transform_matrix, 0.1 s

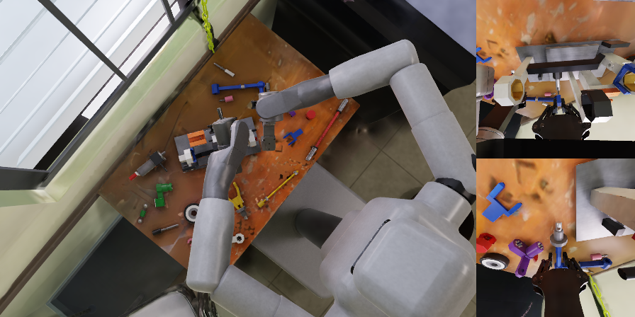R 458 -190 23, 15 -17 -97, 72 69 -1, 27. L 512 -45 107, 22 -15 -96, 58 81 0, 10. Camera 368 78 1330, 3 -6 -100, -78 -62 1
right matrix: -0.678 0.719 0.154 0.458 0.698 0.695 -0.172 -0.190 -0.231 -0.009 -0.973 0.023; gripper: 0.027
left matrix: -0.784 0.581 0.218 0.512 0.562 0.814 -0.150 -0.045 -0.265 0.004 -0.964 0.107; gripper: 0.010

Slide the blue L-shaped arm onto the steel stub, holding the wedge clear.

right matrix: -0.662 0.735 0.145 0.457 0.724 0.678 -0.128 -0.184 -0.192 0.020 -0.981 0.050; gripper: 0.028
left matrix: -0.783 0.581 0.221 0.514 0.561 0.814 -0.151 -0.045 -0.268 0.006 -0.963 0.120; gripper: 0.000
